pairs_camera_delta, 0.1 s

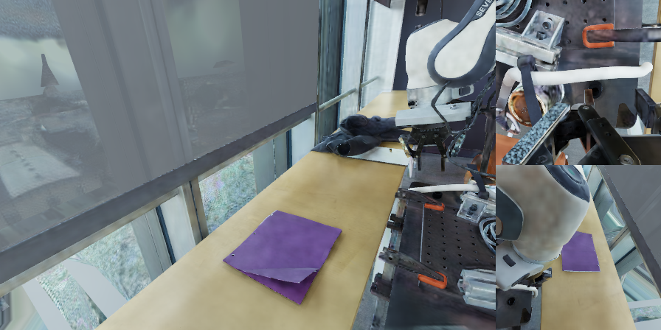R 493 3 648, 25 92 30, -75 -1 66, 45. Camera 517, -9 -91 -40

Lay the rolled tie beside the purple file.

position x=+17 y=+9 z=+18 rotation rx=+0.3 ry=-2.0 rz=-2.0 grip=+1
